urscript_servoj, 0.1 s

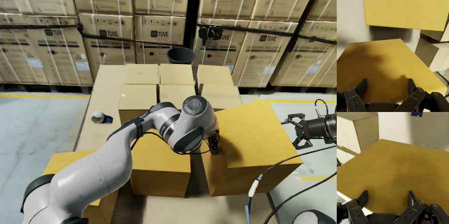R joints 33 -24 -71 -100 21 87 43, 424 -571 519, 34 60 -72, -89 -4 -46, 89. L joints -29 3 -28 -93 2 125 -147, 393 -259 522, 29 -41 -87, 96 5 29, 89. Camera -127 3 1235, 69 -7 -72, -5 -100 5
servoj([0.5821, -0.4150, -1.2327, -1.7424, 0.3749, 1.5213, 0.7499]) # right
rq_move(1) # right
servoj([-0.5005, 0.0477, -0.4901, -1.6162, 0.0394, 2.1830, -2.5613]) # left
rq_move(0) # left

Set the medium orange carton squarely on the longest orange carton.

servoj([0.6184, -0.4415, -1.1555, -1.5781, 0.4716, 1.3243, 0.9256]) # right
rq_move(2) # right
servoj([-0.5098, 0.1133, -0.5042, -1.3432, -0.0201, 2.0387, -2.5107]) # left
